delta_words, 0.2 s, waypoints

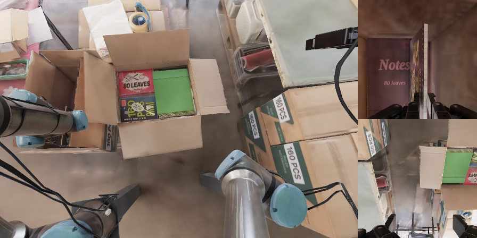R 361 319 271, -9 88 47, -99 -2 -15, 87. L -504 900 210, -6 100 -1, -100 -6 -5, 16. Camera 1156, 8 96 26, 100 -8 0

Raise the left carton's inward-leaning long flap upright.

L right 5 up 38 near 11 tipright 3 close 16
